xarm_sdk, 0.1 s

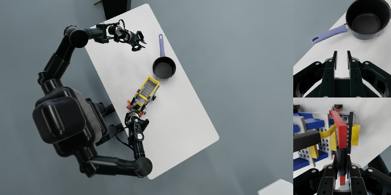R 293 -69 134, 8 32 -94, -86 -46 -23, 17. L 562 282 206, 54 -28 -79, -70 -68 -23, 24. Camera 320 -207 1512, 7 13 -99, 88 -47 0
right.set_servo_cartesian([293.2, -69.1, 134.1, -166.4, 14.0, -58.4])
right.set_gripper_position(163)
left.set_servo_cartesian([562.2, 281.6, 205.6, -163.8, -34.3, -54.9])
left.set_gripper_position(229)

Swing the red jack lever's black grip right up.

right.set_servo_cartesian([299.9, -65.5, 137.1, -168.4, 14.0, -58.5])
right.set_gripper_position(128)
left.set_servo_cartesian([562.2, 281.5, 205.6, -163.8, -34.3, -54.9])
left.set_gripper_position(226)
